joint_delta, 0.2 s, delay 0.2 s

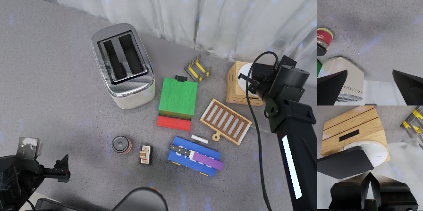R joints 1 124 97 -20 -2 15, 575 -235 164, 65 5 -76, 16 97 20, 0. L joints 19 31 28 -51 5 7, 176 297 189, 55 11 -83, -19 98 1, 83. Camera 245 5 797, 25 7 -97, 27 -96 0

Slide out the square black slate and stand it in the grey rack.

R424429359623327590530 L500500500500500500501
